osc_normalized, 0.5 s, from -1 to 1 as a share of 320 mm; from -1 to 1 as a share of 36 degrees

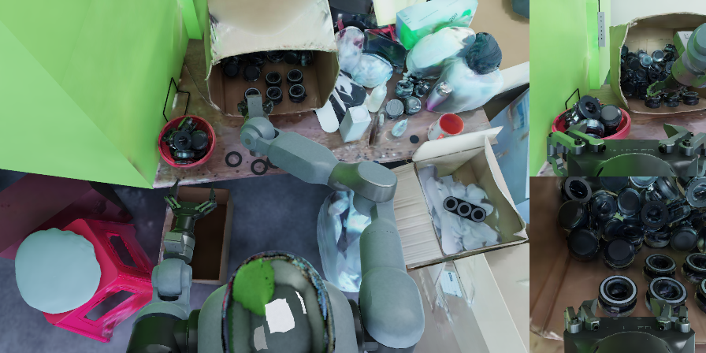R 736 5 62, 76 0 -65, 2 -100 2, 73. L 421 198 156, 96 -17 -24, -18 -98 0, 103. Camera 33 9 1257, 33 -1 -94, -7 -100 -1

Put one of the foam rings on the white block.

[-0.012, 0.015, 0.011, 0.010, -0.010, 0.019, -0.44, 0.000, 0.000, 0.000, 0.000, 0.000, 0.000, -1.00]
